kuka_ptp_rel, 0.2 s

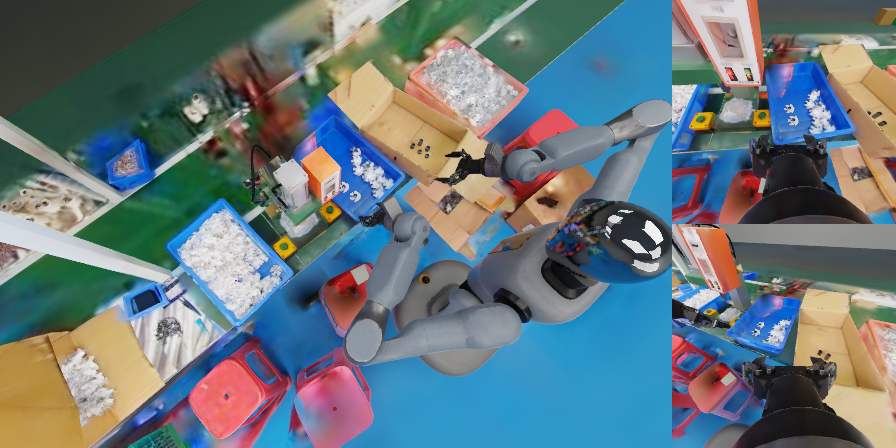R joints -130 -19 93 139 118 -22 47, 438 -134 220, 65 28 -71, 39 -92 0, 103. L joints -32 -32 67 -125 -136 18 -68, 495 165 176, 58 -4 -82, -8 -100 0, 81. Camera 261 526 1373, 22 -19 -96, -65 -76 0

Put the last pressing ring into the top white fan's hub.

R: GRIP(103.2)
L: PTP_REL {A1 -0.38, A2 6.97, A3 0.02, A4 -8.08, A5 3.14, A6 -0.71, A7 0.15}
L: GRIP(99.4)
